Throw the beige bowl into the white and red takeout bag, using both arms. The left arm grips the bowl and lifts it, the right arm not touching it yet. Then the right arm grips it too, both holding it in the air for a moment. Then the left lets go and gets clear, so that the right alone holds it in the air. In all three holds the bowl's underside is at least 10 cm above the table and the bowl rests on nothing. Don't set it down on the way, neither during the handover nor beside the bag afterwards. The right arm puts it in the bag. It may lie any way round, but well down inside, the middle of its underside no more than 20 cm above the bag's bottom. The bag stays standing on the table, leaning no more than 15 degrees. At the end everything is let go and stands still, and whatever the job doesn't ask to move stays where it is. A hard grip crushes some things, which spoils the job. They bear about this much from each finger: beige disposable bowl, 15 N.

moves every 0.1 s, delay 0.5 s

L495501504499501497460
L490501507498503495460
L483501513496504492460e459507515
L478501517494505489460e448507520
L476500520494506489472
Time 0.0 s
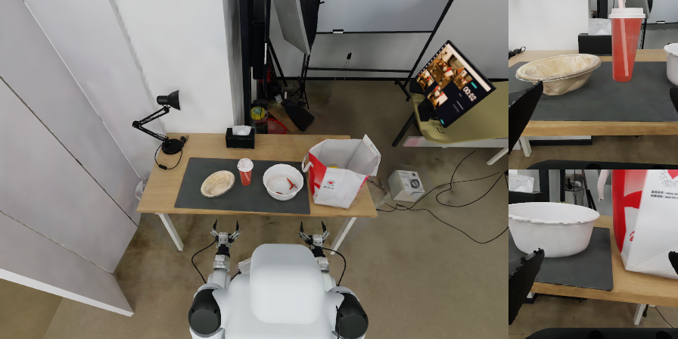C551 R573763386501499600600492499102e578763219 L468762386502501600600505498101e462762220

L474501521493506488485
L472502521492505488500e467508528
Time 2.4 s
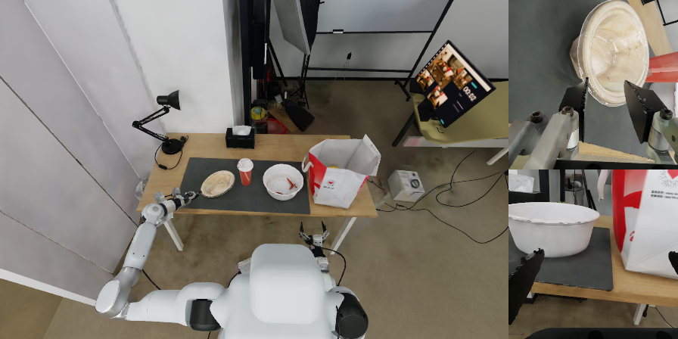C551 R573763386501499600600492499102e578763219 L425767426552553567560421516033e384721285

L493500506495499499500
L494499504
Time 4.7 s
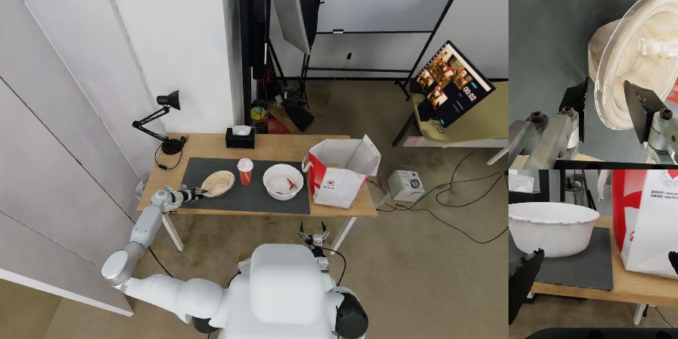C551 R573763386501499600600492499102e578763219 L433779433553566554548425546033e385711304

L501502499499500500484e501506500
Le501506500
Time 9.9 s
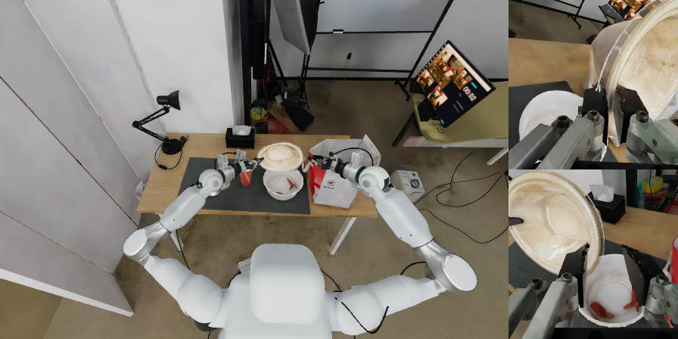C551 R565692429446540574584520550033e654688300 L513705438573526563567455441010e397710328

R499497502 L503492504e500487503
R500496502 L501493504
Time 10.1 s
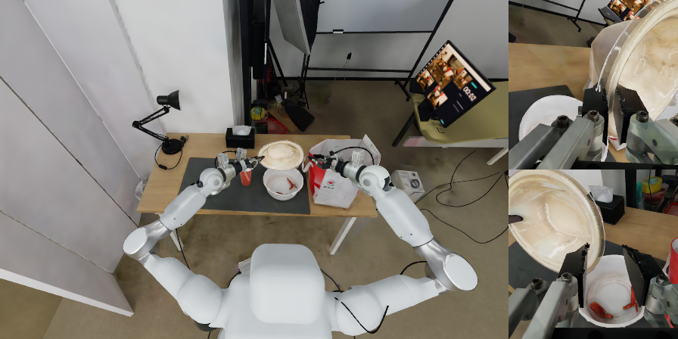C551 R565691429446541573584521550033e654686300 L514704439573524564567456440010e397710329

L500495502
L499497501
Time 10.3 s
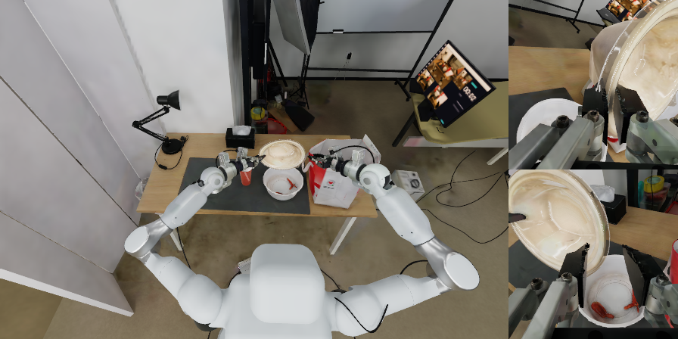C551 R565690430446541573584521550033e654684301 L515703439573524564567457439010e398709330

L499497501
L499497501
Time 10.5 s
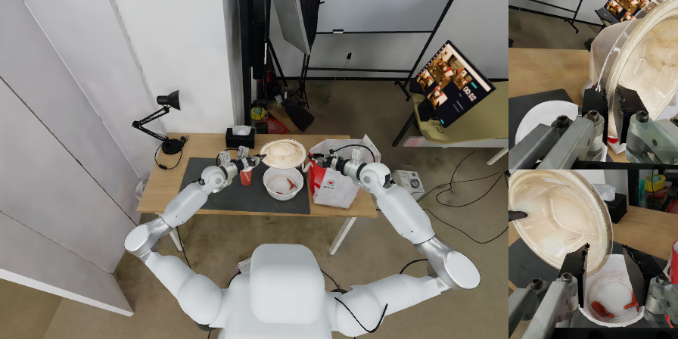C551 R565690430445542573584520551033e654683301 L516702440574524563567458438010e398707331

L499497500
hold
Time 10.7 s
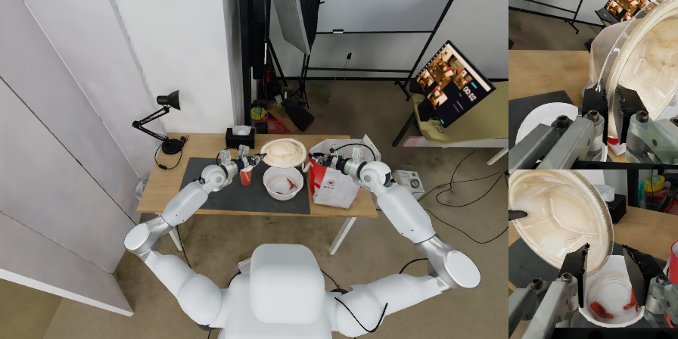C551 R565689430446542573584520551033e653682301 L516701440574524563567458438010e398706331

hold
hold
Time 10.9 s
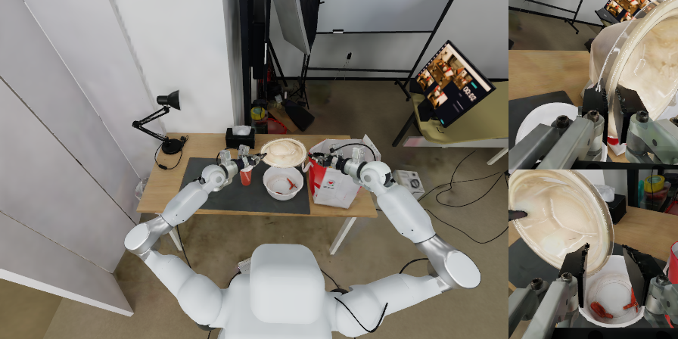C551 R565689430445542573584520551033e653682301 L516701440574524563567458438010e398706331

hold
hold
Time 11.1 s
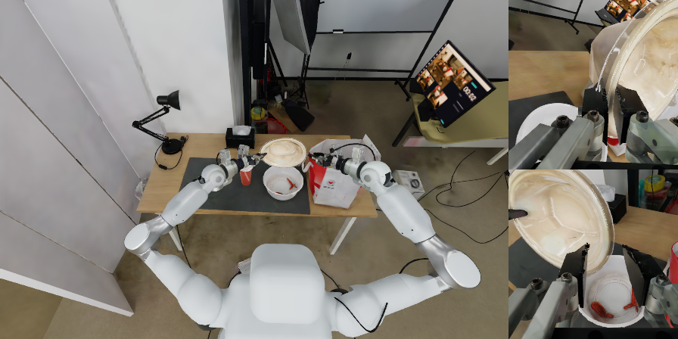C551 R565689430445542573584520551033e653682301 L516701441574524563567458438010e398706331

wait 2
R497504504501500501500
R495507507501500502500
R491515512500500503500
R488516516501500503500
R492513510e496493506
R493509509e496490506
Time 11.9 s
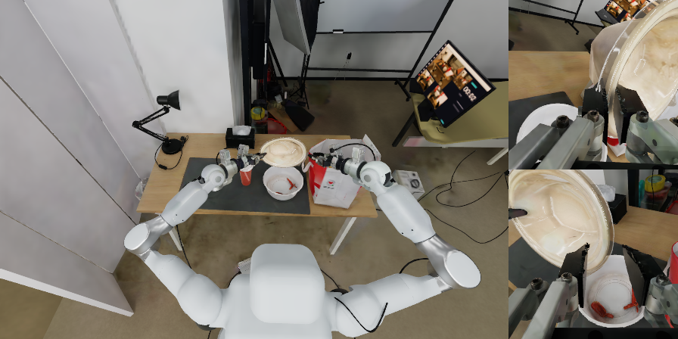C551 R564689431445541573583521551033e653682301 L516700441574524564567458438010e398706331

R493505512501501501500
R493506509
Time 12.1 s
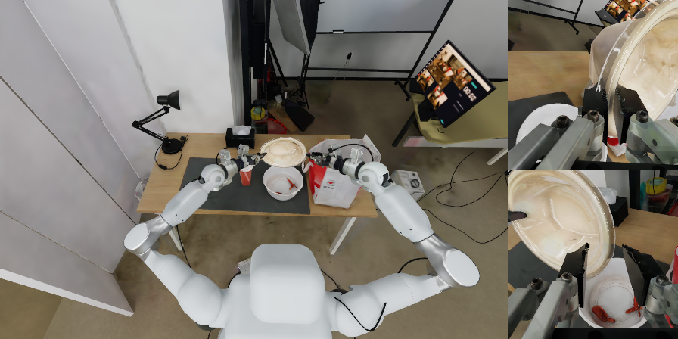C551 R563691433444539573583522552033e653682303 L516700440574524563567458438010e398706331

R495508508499501500495
R495505508500500500495
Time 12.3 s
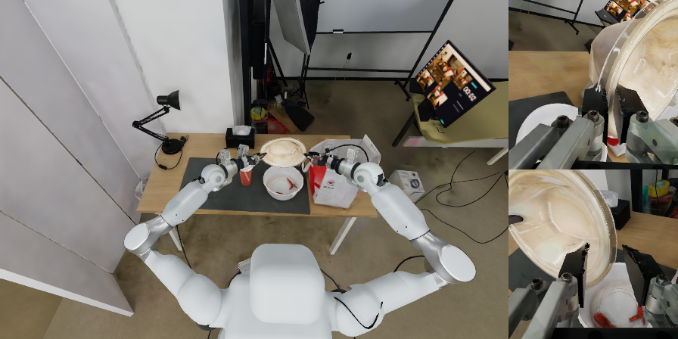C551 R560695435443538573582523552033e652681305 L516700440574524563567458438010e398706331

R495505507
R498505507500501500494e496491504
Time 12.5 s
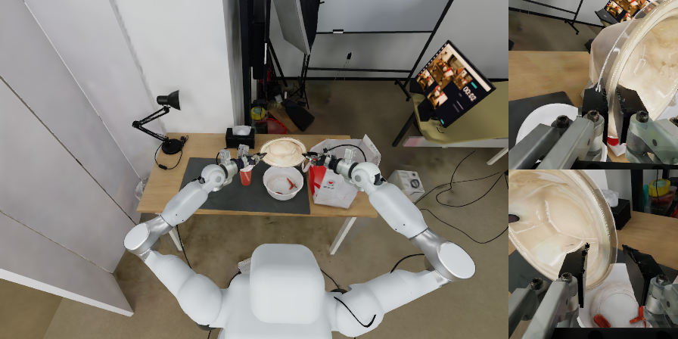C551 R558695438443537574582523552033e651680306 L516700440574524563567458438009e398706331

R497504506500501500495e496489504
R497502504
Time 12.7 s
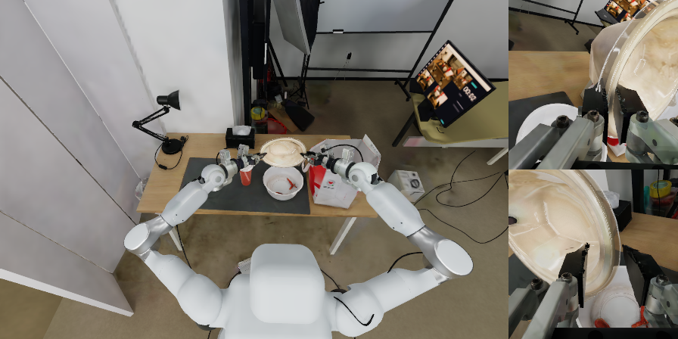C551 R557696439444537574583524551031e650679308 L516700440574524563567458438009e398706331

R498502504500500500495
R497502505
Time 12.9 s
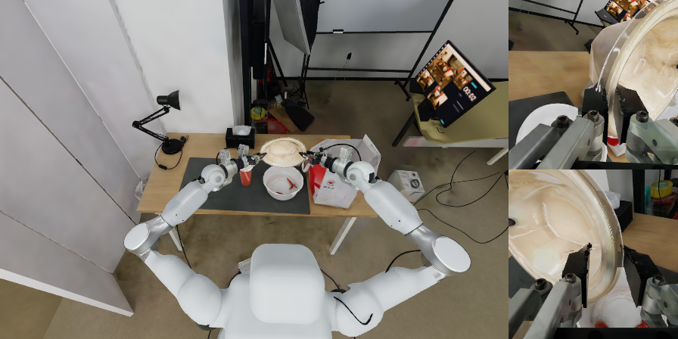C551 R556697441443537573582524552028e650678309 L516700440574524563567458438009e398706331

R498502503500500500492
R500502501500500500492
